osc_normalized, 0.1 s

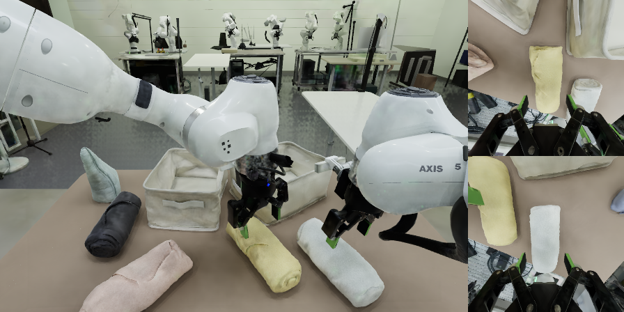R 325 -262 114, 12 6 -99, 43 -90 0, 87. L 359 -74 116, 6 -9 -99, 51 -85 11, 86. Camera -101 -14 556, 88 1 -48, 0 -100 0

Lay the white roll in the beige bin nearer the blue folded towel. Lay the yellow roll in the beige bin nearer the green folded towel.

[0.005, 0.004, -0.057, 0.006, 0.005, -0.013, -1.00, 0.005, -0.006, -0.059, 0.000, 0.000, 0.000, -0.99]
